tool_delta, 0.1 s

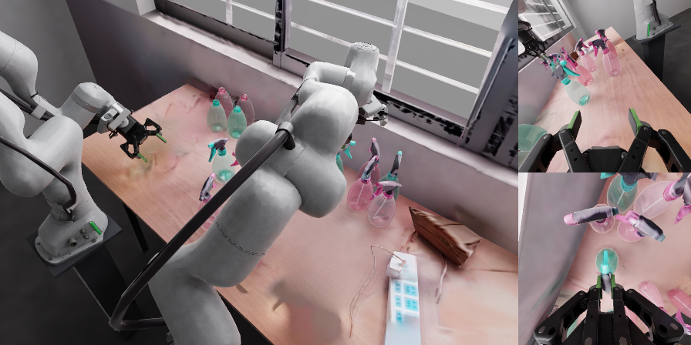R 272 844 920, -1 100 0, -13 0 -99, 18. L -357 924 961, 76 35 -55, -65 38 -66, 88. Camera 1049, 0 73 68, 100 0 0

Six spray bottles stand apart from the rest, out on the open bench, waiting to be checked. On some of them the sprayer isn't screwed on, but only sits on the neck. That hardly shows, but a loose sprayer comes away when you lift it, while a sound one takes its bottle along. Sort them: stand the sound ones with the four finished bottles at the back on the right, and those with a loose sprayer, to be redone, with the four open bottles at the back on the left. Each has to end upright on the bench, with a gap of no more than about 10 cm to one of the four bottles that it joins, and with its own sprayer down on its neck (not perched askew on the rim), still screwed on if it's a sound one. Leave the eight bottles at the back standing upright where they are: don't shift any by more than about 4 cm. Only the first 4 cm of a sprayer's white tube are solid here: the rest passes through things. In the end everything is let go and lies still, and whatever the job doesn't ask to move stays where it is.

R498498526499501500530
